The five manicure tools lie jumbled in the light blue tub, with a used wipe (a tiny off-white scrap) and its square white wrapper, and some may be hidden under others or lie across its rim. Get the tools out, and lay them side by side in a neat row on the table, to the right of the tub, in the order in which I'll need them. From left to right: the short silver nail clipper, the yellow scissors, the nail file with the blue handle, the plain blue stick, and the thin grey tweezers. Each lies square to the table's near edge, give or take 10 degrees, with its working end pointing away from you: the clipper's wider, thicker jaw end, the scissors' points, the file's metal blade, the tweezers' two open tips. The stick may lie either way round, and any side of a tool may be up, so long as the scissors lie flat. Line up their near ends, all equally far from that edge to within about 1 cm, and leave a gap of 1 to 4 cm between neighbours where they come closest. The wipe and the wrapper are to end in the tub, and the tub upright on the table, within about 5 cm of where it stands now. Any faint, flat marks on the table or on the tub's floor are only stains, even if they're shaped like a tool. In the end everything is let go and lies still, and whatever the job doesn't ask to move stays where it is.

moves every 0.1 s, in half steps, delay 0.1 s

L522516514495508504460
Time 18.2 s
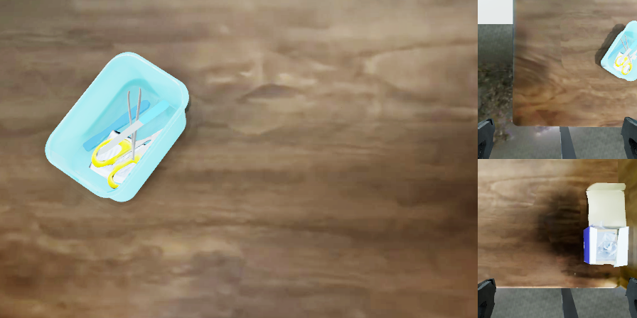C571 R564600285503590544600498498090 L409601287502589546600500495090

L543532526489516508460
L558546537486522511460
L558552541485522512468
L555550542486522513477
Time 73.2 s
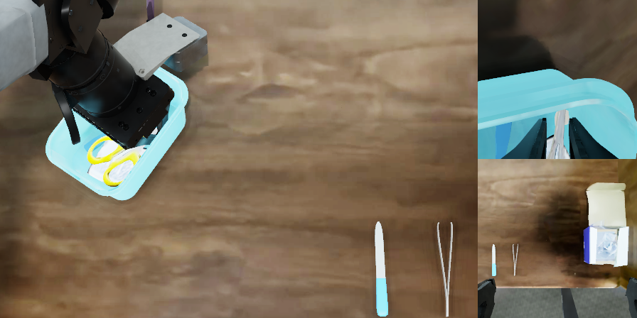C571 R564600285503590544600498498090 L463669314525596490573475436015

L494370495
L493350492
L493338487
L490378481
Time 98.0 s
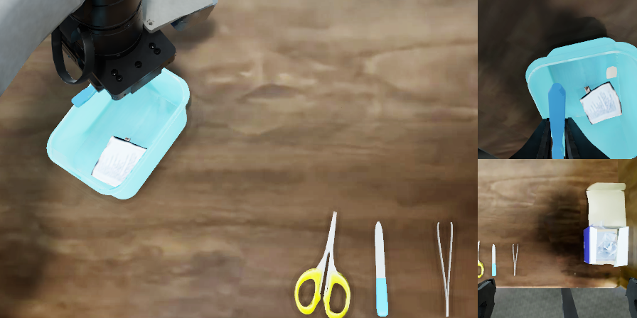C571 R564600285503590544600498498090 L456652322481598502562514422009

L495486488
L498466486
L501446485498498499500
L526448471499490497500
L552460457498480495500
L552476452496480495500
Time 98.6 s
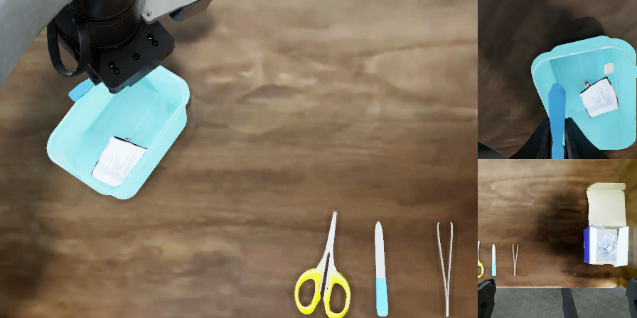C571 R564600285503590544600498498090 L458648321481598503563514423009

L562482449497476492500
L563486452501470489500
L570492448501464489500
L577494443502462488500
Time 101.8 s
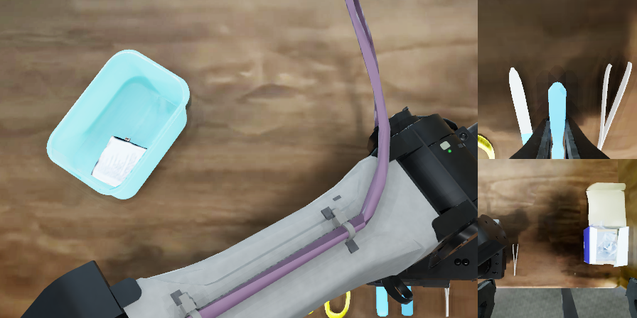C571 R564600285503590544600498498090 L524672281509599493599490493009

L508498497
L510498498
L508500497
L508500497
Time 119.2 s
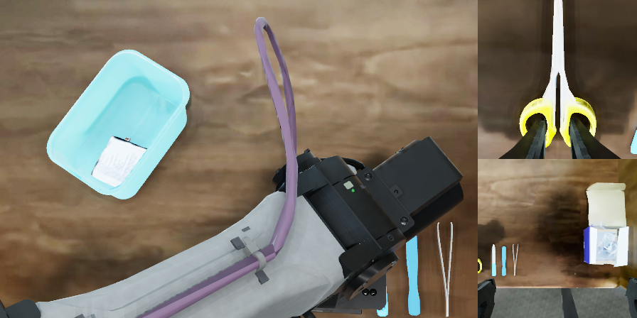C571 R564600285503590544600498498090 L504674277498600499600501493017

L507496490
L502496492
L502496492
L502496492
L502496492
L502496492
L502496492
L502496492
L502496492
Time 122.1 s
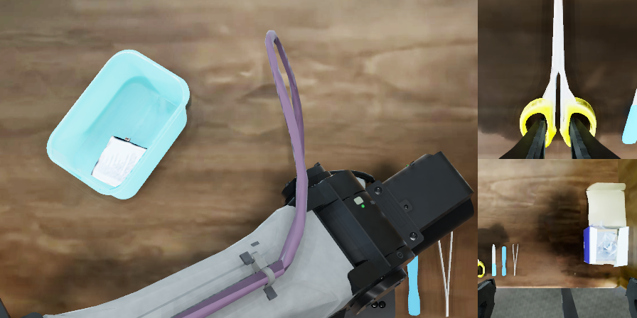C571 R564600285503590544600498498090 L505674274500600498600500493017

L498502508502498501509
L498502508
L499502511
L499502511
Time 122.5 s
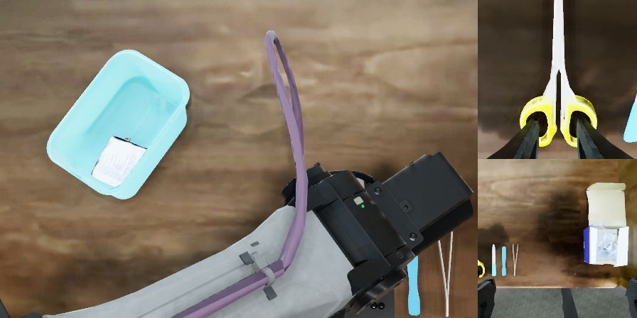C571 R564600285503590544600498498090 L505674274500600497600500493026

L499502511
L499502511
L499478511
L499454511
L499428511
L505406516506500497500
L506396519507502495500
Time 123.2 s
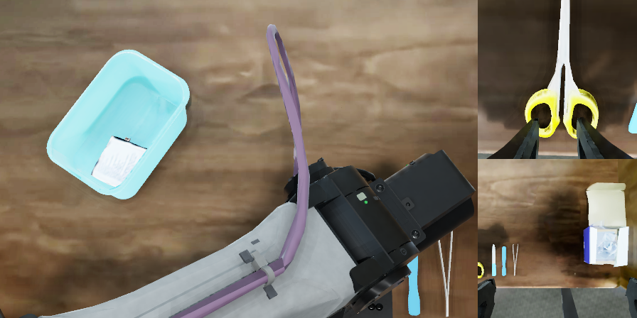C571 R564600285503590544600498498090 L504671273497600495600503493026

L502396519507504495500
L488414523505516496500
L474430529502530496500
L464444535500542496533
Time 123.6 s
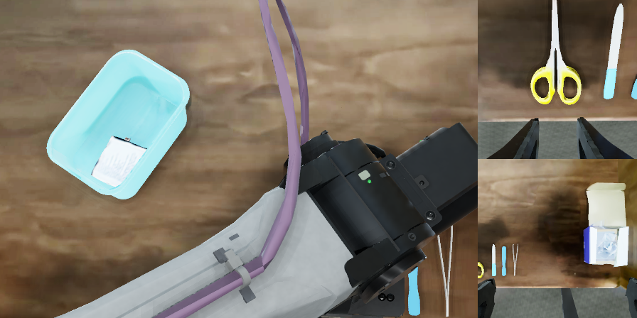C571 R564600285503590544600498498090 L505660274498600496599501489026

L458450546500550496533
L459450549500556491518
L462450548501560489500
L465450547501562489500
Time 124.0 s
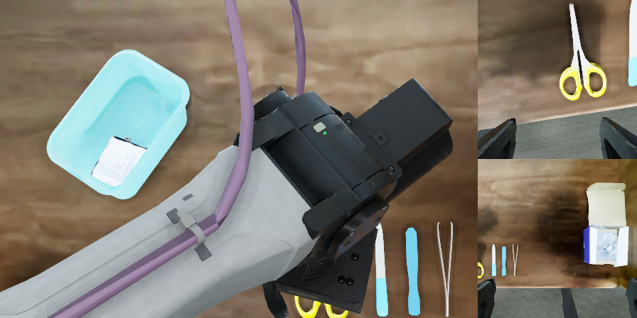C571 R564600285503590544600498498090 L497657278496600492595501468059

L465450547502564488500
L465450547502564488500
L463450546502564488500
L462450548502564488500
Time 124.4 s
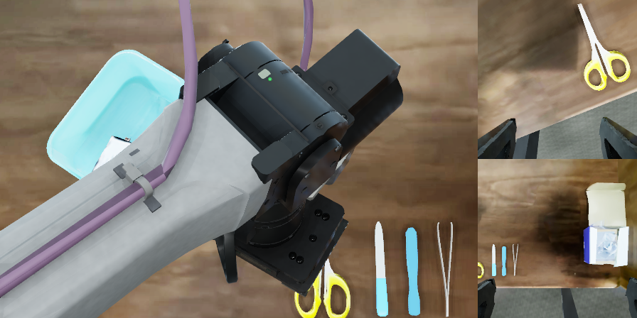C571 R564600285503590544600498498090 L491654282496599488582496443059

L462450548503564486500
L461452545501564485500
L461452545500562487500
L462452543501562485500
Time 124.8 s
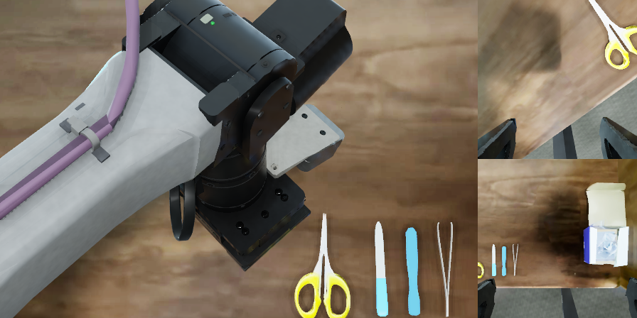C571 R564600285503590544600498498090 L484650287497599486563491423059

L460456542500564487500
L457464539497564487500
L457468541497564487500
L457476541497564487500
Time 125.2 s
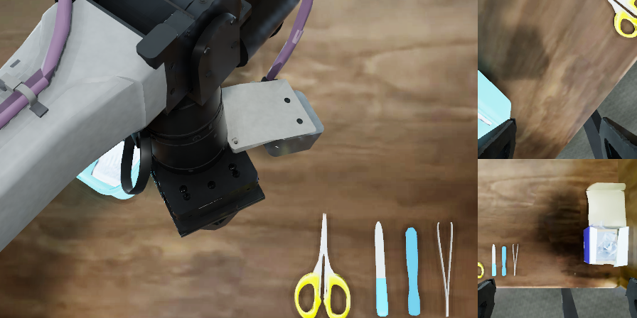C571 R564600285503590544600498498090 L477645292498599485538487408059

L455486540497564487500
L456494538497564487500
L455496540500562487500
L457494541503562486500
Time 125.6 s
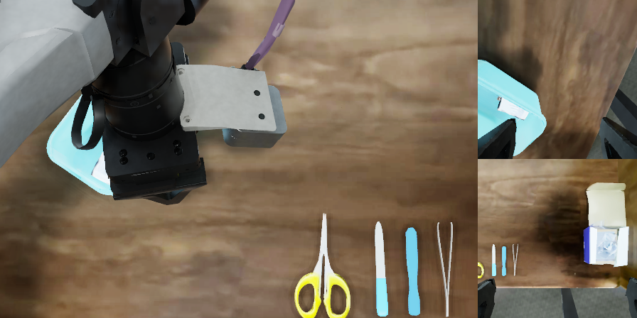C571 R564600285503590544600498498090 L470642297499599484510485402059

L457494543506562485500
L459492544506564485500
L458490546507564486500
L458490546507564486500
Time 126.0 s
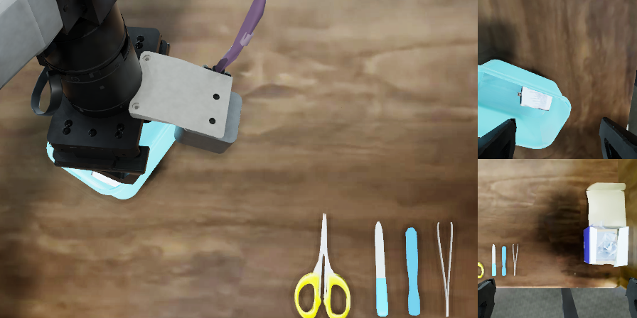C571 R564600285503590544600498498090 L462641301500599485482486403059

L456494542506562488500
L468498531505546491500
L477510527501538494500
L484518523498532495500
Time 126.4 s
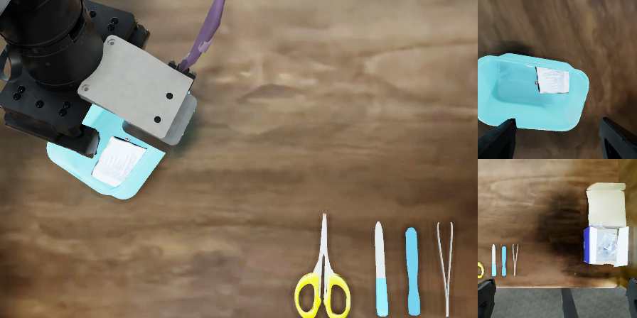C571 R564600285503590544600498498090 L456640306502599488457490410059

L486518522498524495500
L488520519497516496500
L493516514497510496500
L498518512496506498500
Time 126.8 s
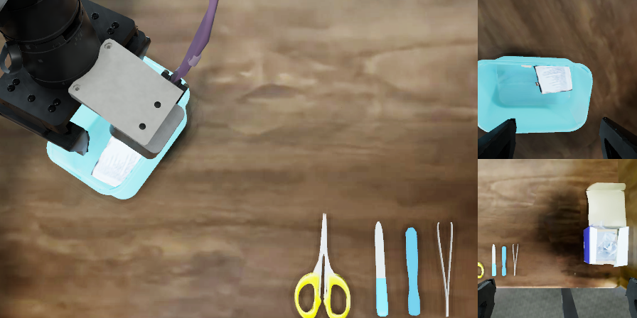C571 R564600285503590544600498498090 L454643307501599485447488416059

L498522512
L500522513496502500500
L501522512496502500500
L501518512
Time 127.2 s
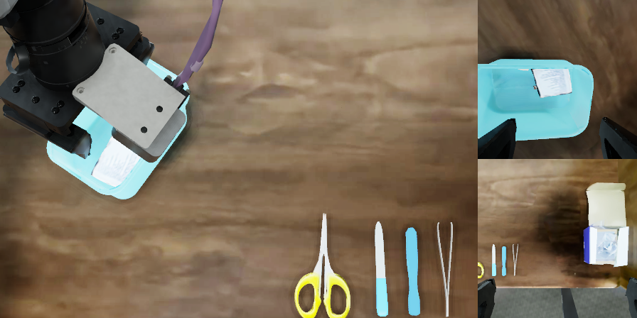C571 R564600285503590544600498498090 L454646307500599483446486417059

L499510511
L498504512
L498502512
L498502512
L498502512
L498502512
L498502512
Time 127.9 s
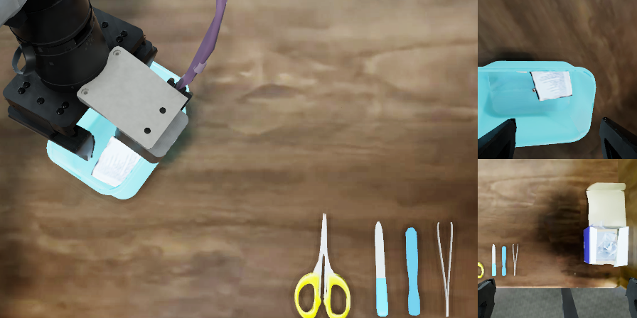C571 R564600285503590544600498498090 L454647307500598482446484417059

L499502511
L497502505
hold
hold
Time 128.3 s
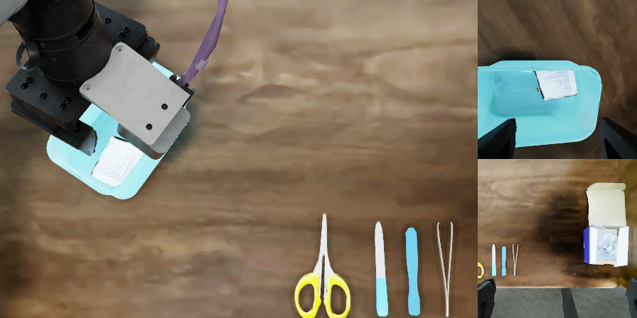C571 R564600285503590544600498498090 L455648308500598482445485418059

hold
hold
hold
hold
hold
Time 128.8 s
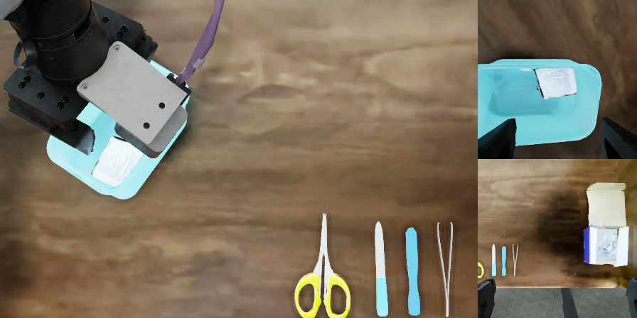C571 R564600285503590544600498498090 L454648308500598482445485418059

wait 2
L503516499495500497500
L504534497489500494500
L504550497486500493500
L504558497486502493500
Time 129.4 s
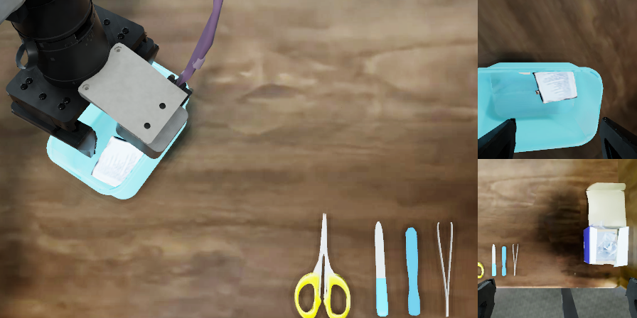C571 R564600285503590544600498498090 L455650308502598479445483418059

L505562496489502494500
L505562491493502496500
L504552493
L504546497
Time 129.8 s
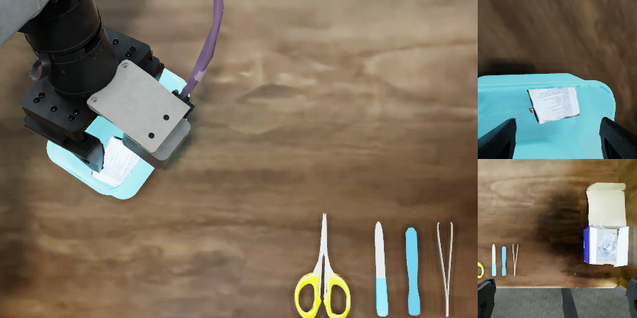C571 R564600285503590544600498498090 L454658307503596472445479419059

L503540499
L503538499
L501534498
L502526501
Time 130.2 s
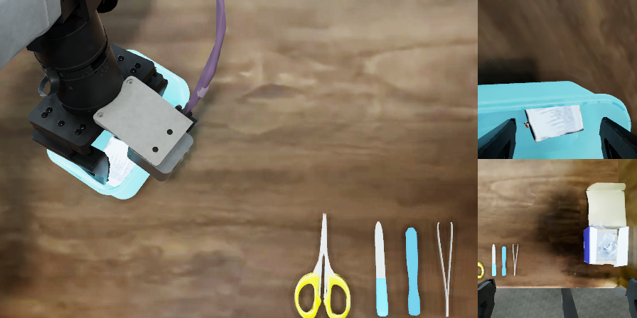C571 R564600285503590544600498498090 L454663306504596472445478420059

L503524499
L501524498
L501526498
L502524496
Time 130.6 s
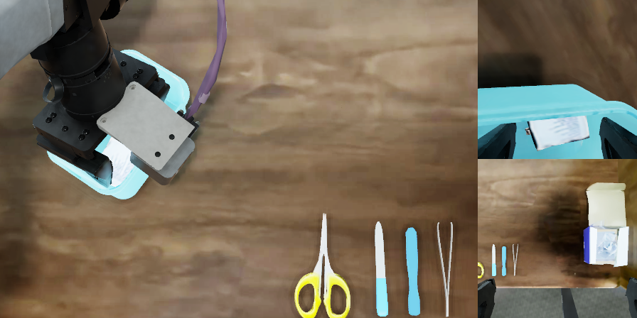C571 R564600285503590544600498498090 L454666306504596472444479420059

L501518498
L501514498
L502512496
L500512496
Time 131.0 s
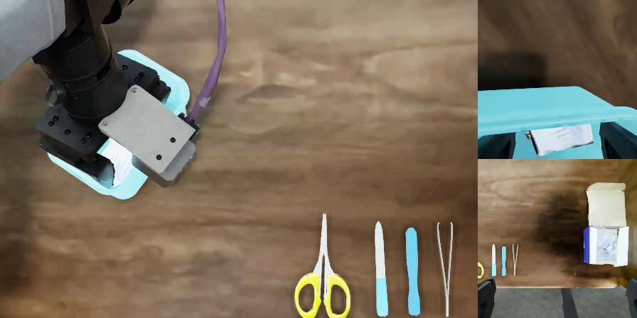C571 R564600285503590544600498498090 L454667306504596473444480419059

L500510496
L500510496
L500510496
L500510496
L500510496
L500510496
L500510496
L500508496
L501506498
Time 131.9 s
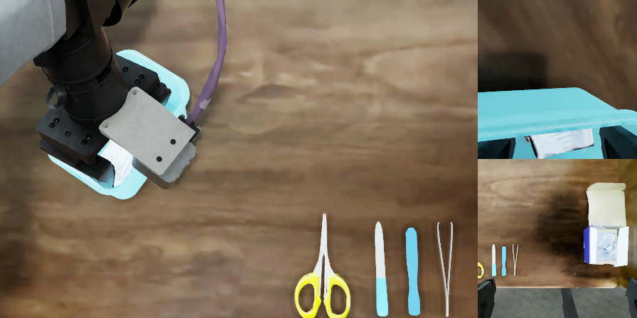C571 R564600285503590544600498498090 L454668306504596473444480419059

hold
hold
hold
L501510498
L501516498
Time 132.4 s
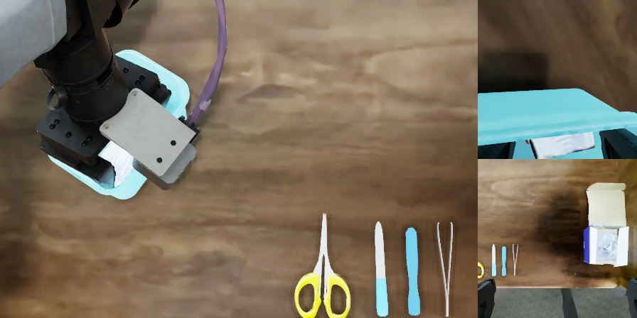C571 R564600285503590544600498498090 L454669306504596473444480419059

L501518498
L501518498
L503518499
L503516499
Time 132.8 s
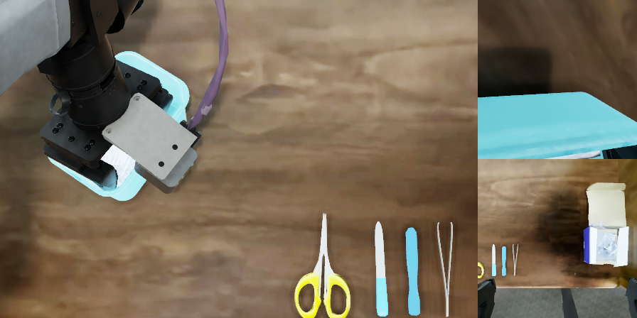C571 R564600285503590544600498498090 L454671305504596473444480419059

L503512499
L503508499
L503508499
L503508499
L503508499
L503508499
L501508498
L501508498
L500508500
L500508500
L500508500
L501508498
L501508498
L500508500
L500508500
L500508500502500496500
L501510498505500496500
L501510498505500494495
L501510498505500496495
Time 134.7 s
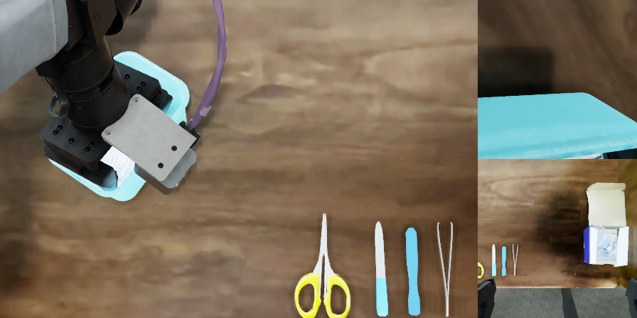C571 R564600285503590544600498498090 L454671305506596474444482419058

L501508498504500497494
L500506496503500499494
L500506496501500498495
L500504496500500500495
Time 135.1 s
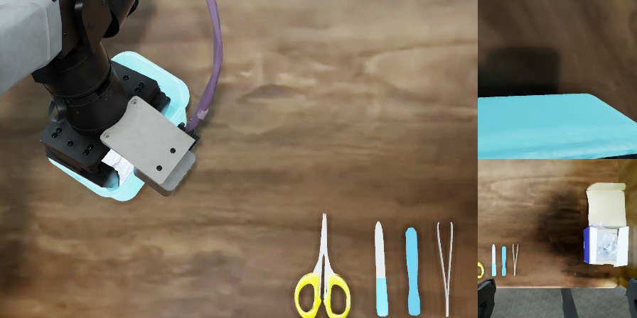C571 R564600285503590544600498498090 L454672306507597477444485419055

L499496497501500503507
L500490500504498505500
L497484505508498506500
L494478512514500507500
